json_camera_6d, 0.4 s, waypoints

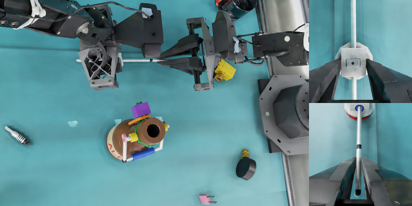R 17 -93 752, -98 12 15, -10 -98 14, 5. L -84 -89 708, 16 16 97, 9 98 -18, 28. Camera 696, 37 -21 -90
{"right": {"position": [0.017, -0.093, 0.752], "rotation": [-0.163, -0.123, -0.979, -0.100, -0.985, 0.141], "gripper": 0.005}, "left": {"position": [-0.084, -0.089, 0.708], "rotation": [0.983, -0.119, -0.138, 0.093, 0.980, -0.178], "gripper": 0.028}}

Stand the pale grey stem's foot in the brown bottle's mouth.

{"right": {"position": [0.014, -0.093, 0.752], "rotation": [-0.165, -0.124, -0.979, -0.099, -0.985, 0.141], "gripper": 0.000}, "left": {"position": [-0.084, -0.089, 0.708], "rotation": [0.983, -0.119, -0.138, 0.094, 0.980, -0.178], "gripper": 0.000}}
